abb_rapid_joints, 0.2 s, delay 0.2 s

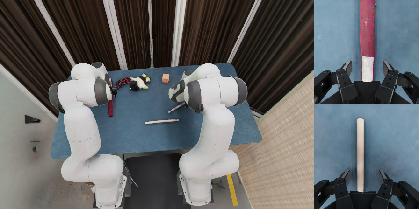R joints 4 20 -2 -136 0 156 15, 500 -239 37, -1 -1 -100, -86 -52 1, 57. L joints -1 30 6 -119 -6 148 140, 580 310 40, -1 0 -100, -8 100 0, 63. Camera -169 -24 1135, 52 -1 -86, -4 -100 -1
T_ROB_R: MoveAbsJ [3.8,20.3,-1.9,-136.4,0.4,156.3,15.1], vmax, fine, tool0;
T_ROB_R: g_MoveTo 56.8;
T_ROB_L: MoveAbsJ [-0.6,29.8,6.4,-118.9,-5.6,147.5,140.2], vmax, fine, tool0;
T_ROB_L: g_MoveTo 62.9;

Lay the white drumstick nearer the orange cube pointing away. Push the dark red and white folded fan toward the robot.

T_ROB_R: MoveAbsJ [3.4,23.7,-1.7,-134.3,0.8,158.0,14.6], vmax, fine, tool0;
T_ROB_L: MoveAbsJ [0.0,33.0,5.7,-116.5,-5.8,149.0,141.2], vmax, fine, tool0;
